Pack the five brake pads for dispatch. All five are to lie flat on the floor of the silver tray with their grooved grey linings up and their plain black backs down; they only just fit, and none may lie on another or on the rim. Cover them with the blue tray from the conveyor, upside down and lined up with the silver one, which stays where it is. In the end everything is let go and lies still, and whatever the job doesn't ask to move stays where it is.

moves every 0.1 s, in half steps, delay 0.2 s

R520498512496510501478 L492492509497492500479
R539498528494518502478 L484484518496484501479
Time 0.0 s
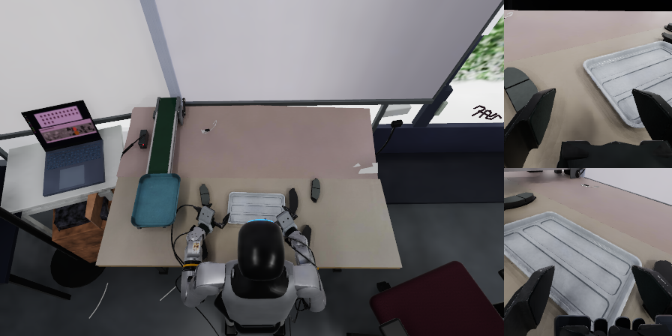C558 R517783379449528581582486556082e548770297 L465784383548529583587498451082e447766300

R562496540492528503488 L478480527493476501488
R570494547491532505500 L469478532493470501500
R565500541488530504500 L469482529493472501500
R568500541488530504500 L468488527491472502500
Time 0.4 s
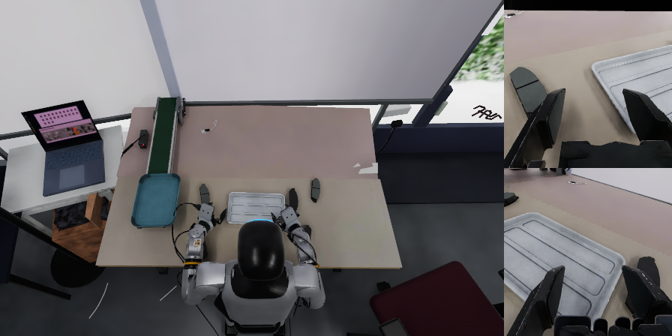C558 R525782385459530586588488546060e548770300 L462783387537533587592497461061e447766302

R572502543487532505500 L468492530491470502500
R570500541488532504500 L469494529491470502500
R569502540487532505500 L467496529491470502500
R573502542487534505500 L462498530491468502500
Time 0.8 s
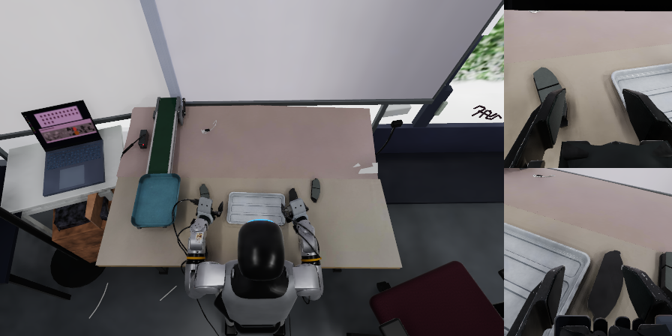C558 R536782392474535590595492530060e547770308 L458781393523538590597496477061e450767308

R568500541489532506500 L464500528492470503500
R569502540489532506500 L464504528490470503500
R572502540487532505500 L462502530490468503500
R569502540488530504500 L465502527490470503500
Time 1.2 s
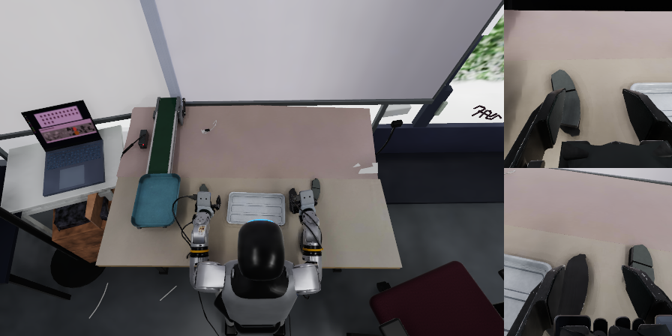C558 R547781400490540591599496512060e547768316 L454781398507542590600497494061e453767314

R567502537488530504500 L466504524490472503500
R562502533490528503500 L469504522491474502500
R555500528491524502500 L473504521492478503500
R547500524491520502500 L478502517494482502500
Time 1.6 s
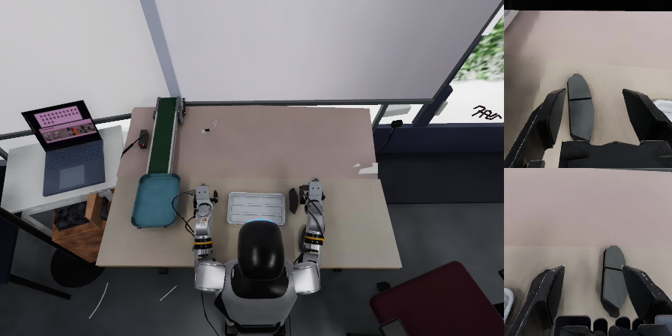C558 R558781407504545589600500496060e547764324 L449781403492547588599498510061e456766321

R531498517496514501500 L486500511497488502500
R521506511494508499500 L492508506496492501500
R513510507496506498500 L494514505496496501500
R509510508 L495512507497498500500
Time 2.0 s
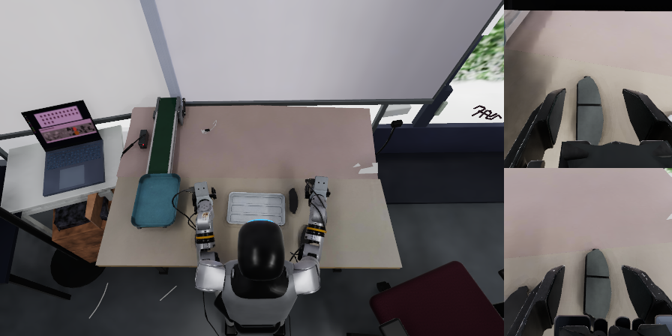C558 R564783409511550586599500487060e547761329 L446783404484550585598500518061e458765324

R509506508499504498500 L496508508497498500500
R507506509497502500500 L498506507
R507504509 L498506507499498498500
R507504509497502500500 L498508507499498498500
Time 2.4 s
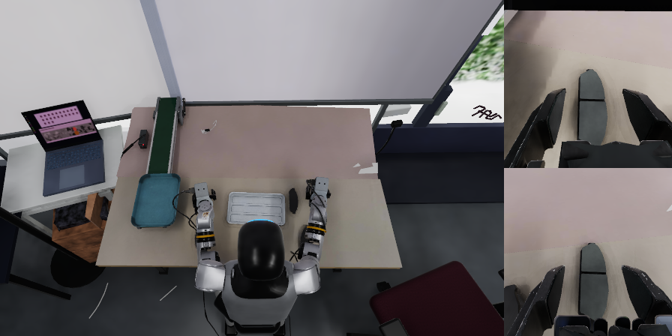C558 R565786410513553584599500485060e547760330 L446786404483554583598500520061e458764325

R506498508 L499506506
R505492509 L501496507
R506488508 L501490507
R506486508 L501490507
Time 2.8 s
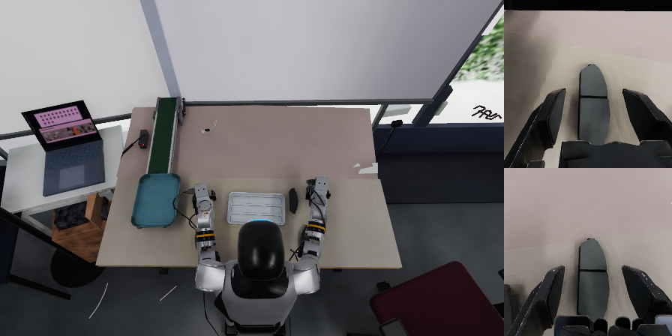C558 R565789410513555582599500484060e547760331 L445789404483555582598500521061e458764325

R505486506 L501490507
R503486508 L501490507
R502488506 L499492506
R501492504
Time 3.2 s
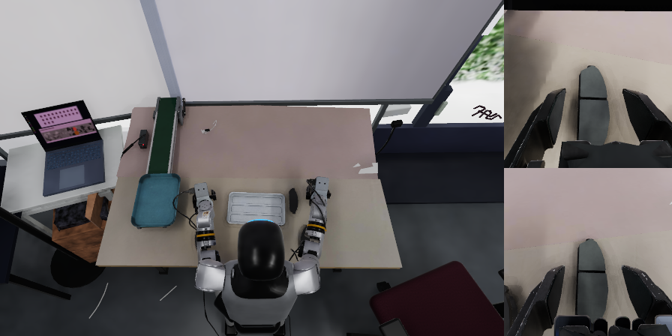C558 R565788410513555583599500484060e547759332 L445788405483555582598500520061e458764325

R501496502
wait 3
R500514503497500500494 L500514500496500501494
R500528503494502499494 L498528501493500501494
R500538503493502501500 L498536501492500499500
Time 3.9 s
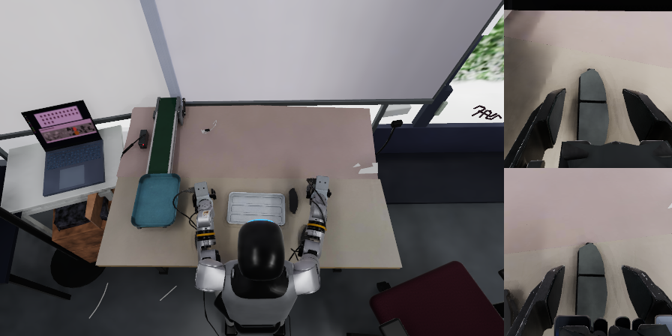C558 R566787411513554583599500484058e547759332 L445788405483555582598500521058e458764326

R498540501491500502500 L501534502492502499500
R496528501494500502500 L500520500
R497516500 L500510500
R497506500499500498466 L498502501501500502466
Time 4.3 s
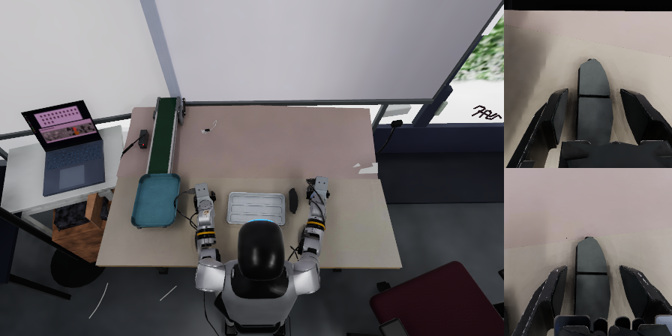C558 R566793412514558581598500483055e547758334 L445793405483559579598500521056e458763327

R496504501499498498466 L498502501501500502466
R496504501500498500479 L501500502500500500480
R497504500498498501488 L500500500498500501489
R499504498498500501488 L500502500498500501489
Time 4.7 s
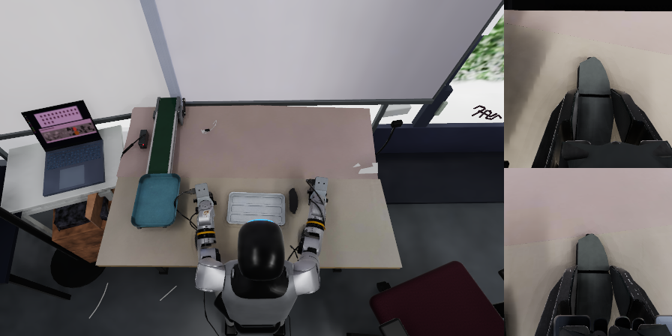C558 R566793412514557581599500483034e546757334 L445793406483558580598500521034e458763327

R499504498497500500488 L500502500500500500489
R499478498 L502480499
R498452497 L500460497
R475438487500498500490 L515444493500504500490
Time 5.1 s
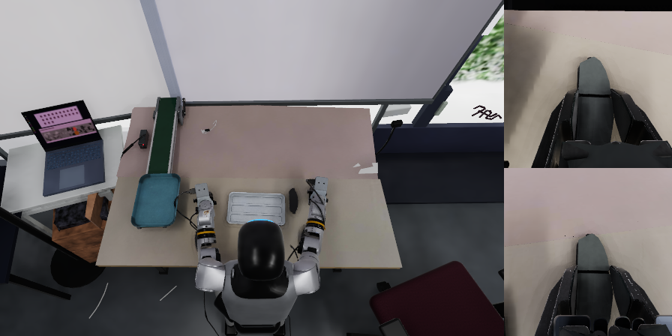C558 R566793412514558580599500483034e546758334 L445793406483559579598500521034e458763327

R457432480507496499490 L528434493504508499490
R447440478507494499490 L535438493507508499490
R439456474506494501490 L550456486506510498490
R434468471506494501490 L564470481504514499490
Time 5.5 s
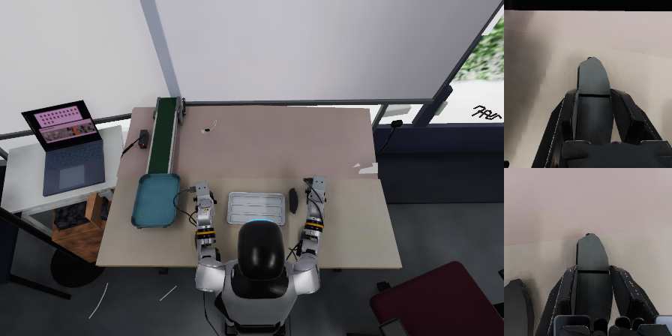C558 R560786407513560579599499485033e544760332 L448786403484560578598502519034e459763327

R427478466506494501490 L570480476504516499490
R453480479507496499490 L552482485504512499490
R454478480506496498490 L553482486504512499490
R443482476506496498490 L560484483504514499490
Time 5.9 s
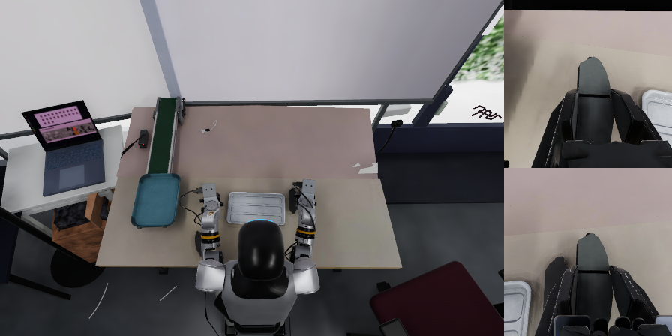C558 R548784401509560579599500489033e538764328 L457783399490560579599501512034e462765325

R452486481504496499490e476510486 L550488486504512499490e514506489
R454484480504496499490 L549488485504512499490
R470484488 L537488492504510499490
R472488494504496502490e491504492 L529490495504508499490e509502495
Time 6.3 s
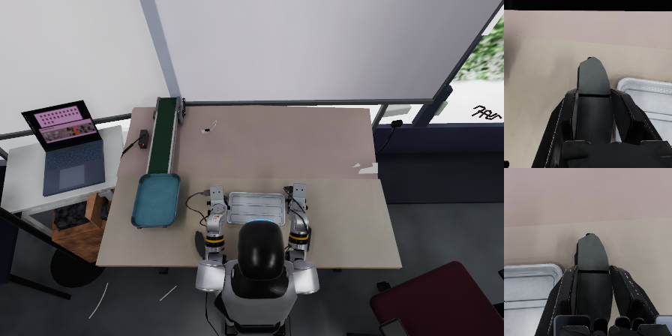C558 R542782397510560579599498488033e534766325 L463782396493560580600502508034e465766323

R490490500e503502498 L517492502504504499490e504500499
R494492502e508502497 L511492501e504500499
R491492502e509502498 L510492503e503500500
R492492503e510502497 L510492503e503500500
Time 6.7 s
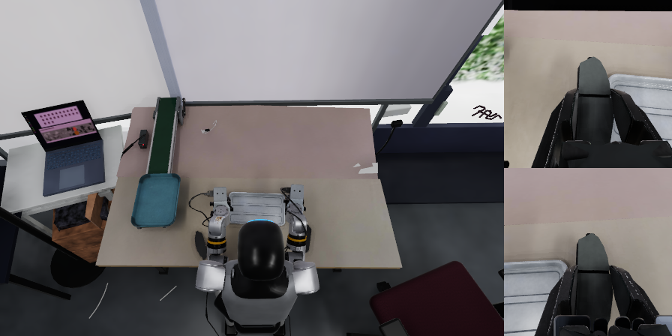C558 R539782396509560579599499490033e533766324 L466782395495560580600501505034e465766322

R469492489504496502490 L529492492503508498490
R470494488e491506489 L528492493503506498490e508502494
R480496490e498504491 L519494495e508502497
Re510500500 L510498500e503500500
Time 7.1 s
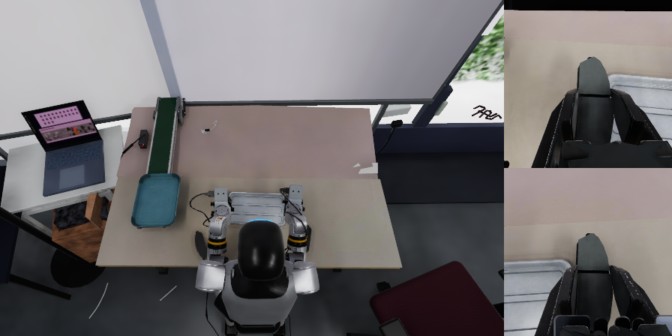C558 R535781395506559581600500492033e534767324 L469781394497559581600501503034e466767322

Re512500499 L506498501e502500499
R472498487 L525498490502506499490
R475500487e490504490 L525498490502506499490e503502495
R483500491e498504494 L518496494e502500499
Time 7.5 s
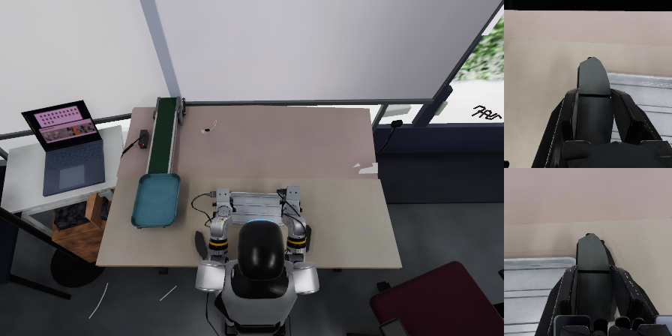C558 R534781394508558581600499491033e534767323 L470781394497559581600501503034e467767321

Re512500499 L508496501e500498503
Re513500500 Le500500503
R476500489498496501490 L518496494500506500490
R480502488e494504492 L518496494e502500499
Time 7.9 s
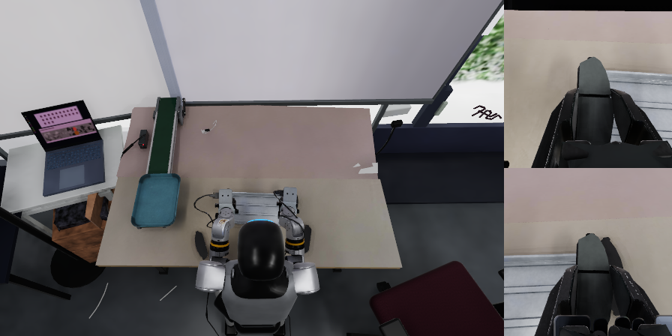C558 R531780393507558581600499492033e533768322 L472781393499559581600501501034e467767320

R487502490e498502494 L515496496e502500499
R489500493 L513500495
R491500495e505502496 L509500495e503500498
R481504489 L515508493499504498490
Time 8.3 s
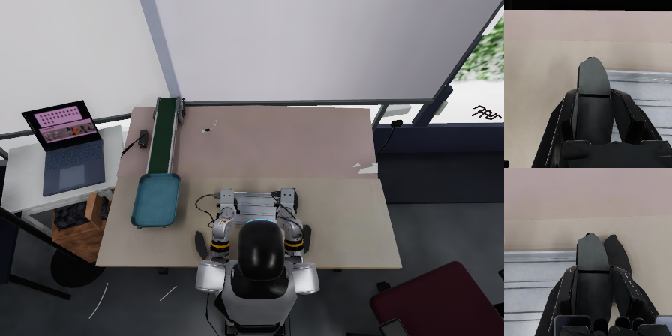C558 R529781392506559581600499493033e532768321 L474780392500559581600501499034e467767320

R483504491e503504490 L513508495e502502493
R492504493e508504494 L509506498e502502493
R485502494503498500490 L509506498
R479506489 L513512495500502500490
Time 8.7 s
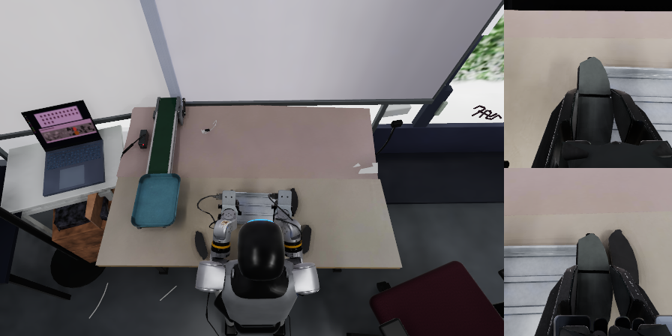C558 R526781391505559581600500494033e532769320 L476781391502559581600501497034e467768319

R481506489e500504490 L512510496e500504490
R485502491500498500490 L510508497
R489502493 L510508497
R492510493 L508512497
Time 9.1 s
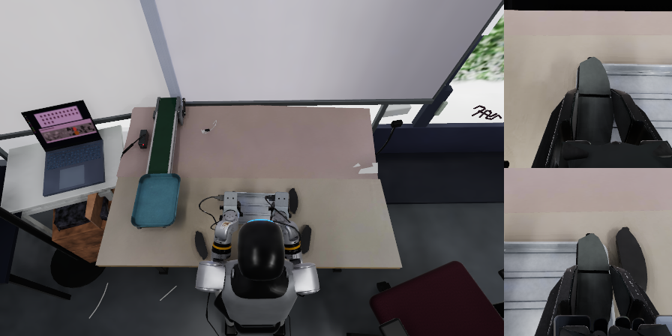C558 R523782389505558581600499495033e532769318 L477782391502559581600501496034e468768318

R498514497 L504514499
R502518499 L503514500
R502522499 L501516502
R502522499 L500516500
